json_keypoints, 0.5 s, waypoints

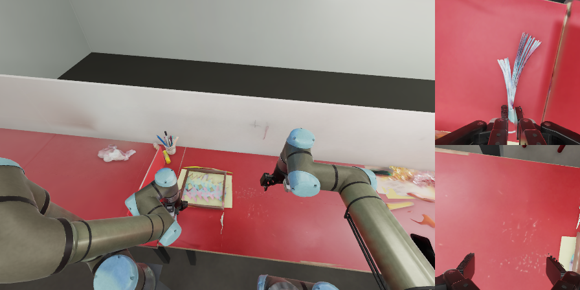R 368 -199 222, 1 0 -100, -11 99 0, 87. L 307 239 16, 0 0 -100, -17 99 0, 11. Camera -68 26 943, 67 4 -74, 10 -99 3
{"right": {"points": [366.8, -199.7, 342.4, 373.2, -252.8, 222.4, 361.8, -146.1, 222.5]}, "left": {"points": [307.1, 238.7, 135.7, 304.3, 254.3, 15.7, 309.6, 224.1, 15.6]}}

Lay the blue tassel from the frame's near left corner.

{"right": {"points": [367.0, -199.9, 342.5, 373.4, -253.1, 222.4, 362.1, -146.3, 222.5]}, "left": {"points": [307.3, 237.9, 137.6, 303.7, 261.4, 17.6, 311.9, 214.1, 17.7]}}
